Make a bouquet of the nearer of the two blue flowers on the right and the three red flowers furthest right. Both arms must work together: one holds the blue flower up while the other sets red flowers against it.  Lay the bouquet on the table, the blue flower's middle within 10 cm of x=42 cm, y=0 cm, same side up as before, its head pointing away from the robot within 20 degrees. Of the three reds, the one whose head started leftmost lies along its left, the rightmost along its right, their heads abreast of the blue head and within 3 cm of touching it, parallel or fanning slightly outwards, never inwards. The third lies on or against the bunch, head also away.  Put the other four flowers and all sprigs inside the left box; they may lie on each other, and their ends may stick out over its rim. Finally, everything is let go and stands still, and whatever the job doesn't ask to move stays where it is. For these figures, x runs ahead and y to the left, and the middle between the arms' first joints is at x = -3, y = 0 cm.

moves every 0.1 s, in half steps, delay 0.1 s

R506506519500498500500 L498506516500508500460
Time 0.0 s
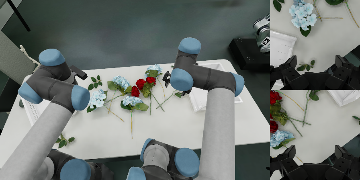C557 R545669357500600502580501440085 L420671346500600500581500441085

R511514536500494500500 L496512532500516500460
R519526567500488500500 L490524557500528500460
R528538594500484500500 L487534581500538500490
R536550628500478500500 L482548609500552500469
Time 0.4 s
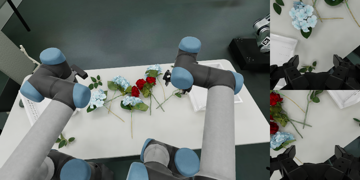C557 R547671362500600502582501442085 L419672351500600501576500435062

R545562653498474500500 L479558632500564500484
R550570674498470500500 L473568658498576500500
R554576689498468500500 L471576676498586500500
R557580697498468500500 L467582687498592500500
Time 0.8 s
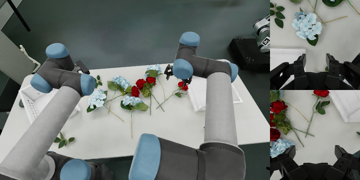C557 R552677380500600501587500452085 L417679367500600501556500417045

R556582701498466500500 L467586693500594500500
R558582703498466500500 L466588697500596500500
R558584703498466500500 L466588697500596500500
R558584703498466500500 L466588699500596500500
